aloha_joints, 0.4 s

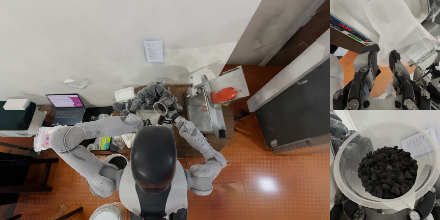R joints -58 -50 59 -126 -98 -24 26, 483 -52 346, 76 64 -10, 35 -28 89, 110. L joints -58 -55 44 -125 -149 28 21, 354 56 275, 26 -35 -90, 72 -55 42, 16. Camera 20 -43 1250, 43 -2 -90, -1 -100 2
[-1.015, -0.964, 0.764, -2.184, -2.602, 0.493, 0.362, 0.14, -1.016, -0.871, 1.031, -2.196, -1.718, -0.424, 0.450, 0.92]

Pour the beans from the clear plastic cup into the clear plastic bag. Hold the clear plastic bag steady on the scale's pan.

[-1.015, -0.964, 0.764, -2.184, -2.602, 0.493, 0.362, 0.00, -0.993, -0.827, 0.972, -2.217, -1.869, -0.408, 0.361, 0.58]
